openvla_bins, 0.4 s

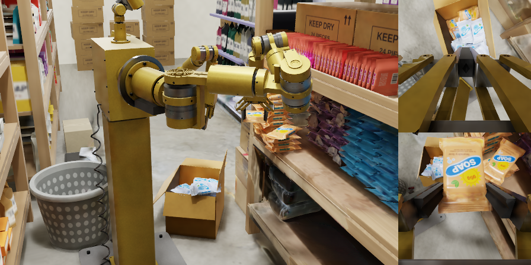R 213 -51 1644, 9 58 81, 99 4 -14, 68. L 22 -31 2061, -11 85 51, 89 31 -32, 0. Camera 687, 0 -94 -34

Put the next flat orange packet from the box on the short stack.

152 134 146 122 154 136 75 128 128 128 128 128 128 0
